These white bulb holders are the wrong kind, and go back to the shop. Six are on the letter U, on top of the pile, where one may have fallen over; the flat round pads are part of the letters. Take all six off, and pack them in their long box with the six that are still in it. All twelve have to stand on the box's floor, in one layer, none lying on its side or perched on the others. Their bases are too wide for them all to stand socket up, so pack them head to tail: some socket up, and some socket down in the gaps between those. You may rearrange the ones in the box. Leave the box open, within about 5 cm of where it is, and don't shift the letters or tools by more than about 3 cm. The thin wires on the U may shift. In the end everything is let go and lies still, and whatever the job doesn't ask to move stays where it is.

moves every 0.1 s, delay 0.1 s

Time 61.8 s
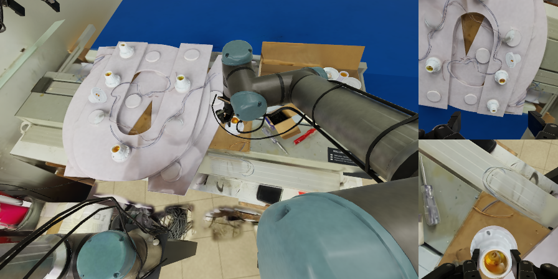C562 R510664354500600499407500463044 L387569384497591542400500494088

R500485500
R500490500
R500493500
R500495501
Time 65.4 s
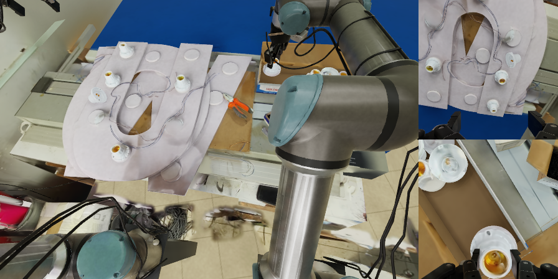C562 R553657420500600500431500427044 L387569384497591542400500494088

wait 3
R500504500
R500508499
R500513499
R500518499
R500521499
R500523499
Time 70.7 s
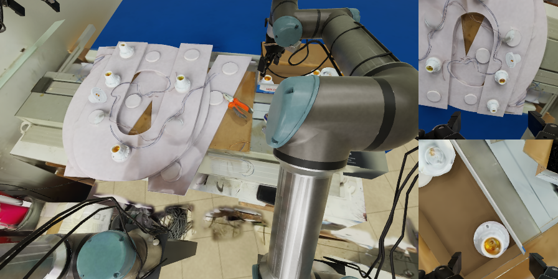C562 R550665418500600499431499428088 L387569384497591542400500494088

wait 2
R490500499
R464499497
R425497491500498500500
R378495481500497500500
R392495482500497500500
R358493469500496500500
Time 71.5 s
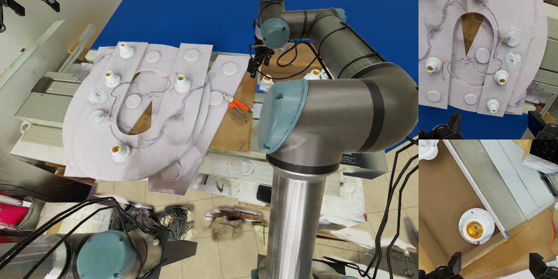C562 R531665415500600499432500426088 L387569384497591542400500494088

R391495474500497500500
R356493456500495500500
R388495463500496500500
R351493440500495500500
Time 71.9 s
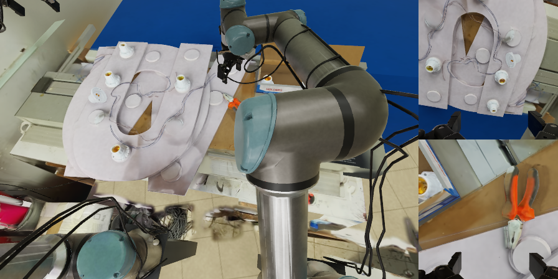C562 R501664408500600500435500424088 L387569384497591542400500494088

R384494450500496500500
R351492424500495500500
R385494438500496500500
R357492411500495500500
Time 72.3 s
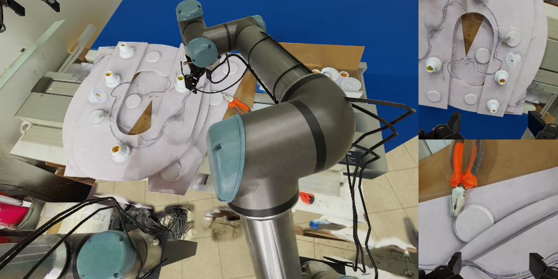C562 R469662394500600500438500422088 L387569384497591542400500494088

R391494428500496500500
R369492401500496500500
R401494421500497500500
R385493397500496500500
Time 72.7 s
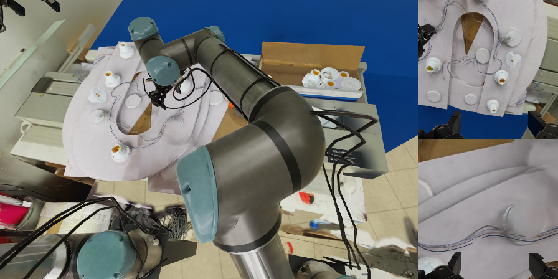C562 R440661374500600500440500420088 L387569384497591542400500494088

R415494420500497500500
R405494401500496500500
R430495424500497500500
R426495411500497500500
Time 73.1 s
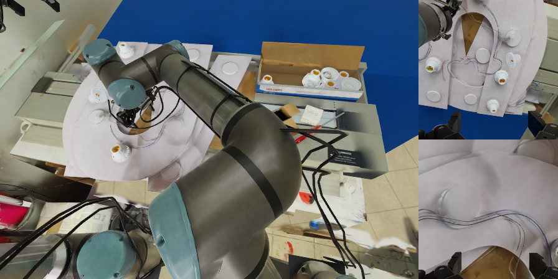C562 R418660353500600500443500418088 L387569384497591542400500494088

R431495412500497500500
R443495423
R459496443
R475497464
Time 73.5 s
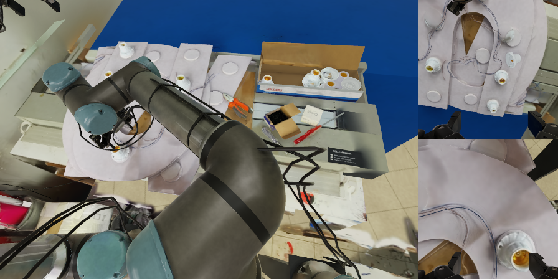C562 R403659334500600500445500417088 L387569384497591542400500494088

R487498480
R493499490
R497499496
hold
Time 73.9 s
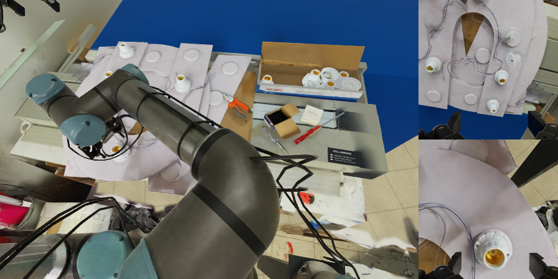C562 R399658328500600500445500416088 L387569384497591542400500494088

R502500502
R503500503
R503501504
R503501503
R502501503
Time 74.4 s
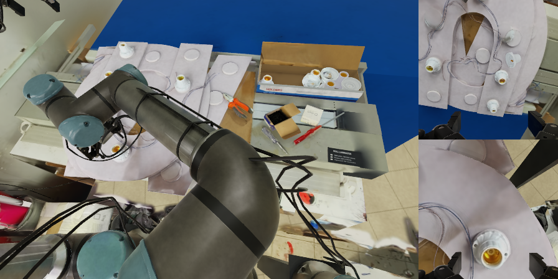C562 R399658329500600500445500417088 L387569384497591542400500494088

hold
hold
hold
hold
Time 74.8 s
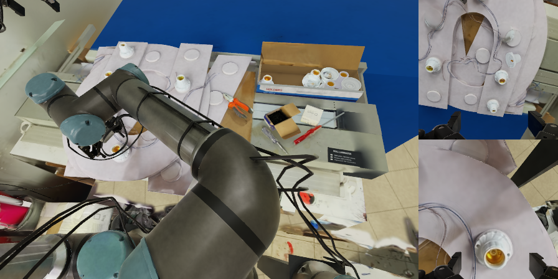C562 R400658329500600500445500416088 L387569384497591542400500494088

hold
R497502500
R494504502
R491508504
R489513505
R491517504500499499493
R493520503500499499493
R495521502500500499488
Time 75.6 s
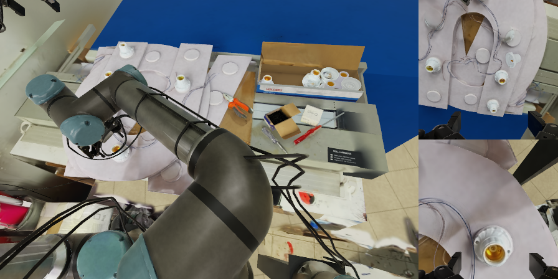C562 R397661330500600500445500416088 L387569384497591542400500494088

R497522502500500500488
R498517501500500500491
R499517500500500500491
R500516499499500500494
